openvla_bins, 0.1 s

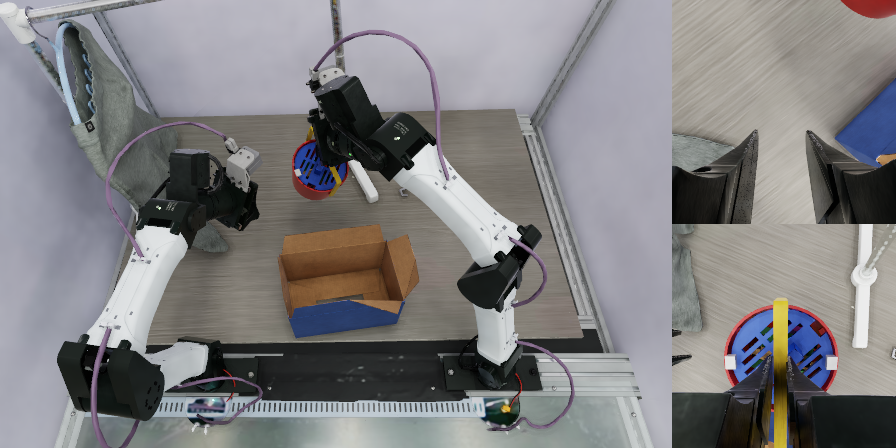R -26 -146 806, -42 -30 86, 88 -35 31, 10. L -184 -34 881, 45 -21 87, 82 49 -31, 36. Camera 950, -2 -51 -86

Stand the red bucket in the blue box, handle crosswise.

127 134 122 130 124 124 0 128 128 128 128 128 128 104
